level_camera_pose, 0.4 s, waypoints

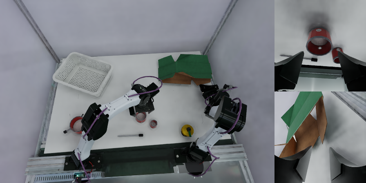R 444 902 523, 9 26 96, 61 74 -26, 45. L 25 887 337, -4 98 17, 97 -1 23, 88. Camera 959, 0 88 48, 100 0 0
R611725381509526596561574474045 L506722334496598517597499523088

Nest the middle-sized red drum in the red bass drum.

R611725381509526596562574474045 L506727334497599517597500522088
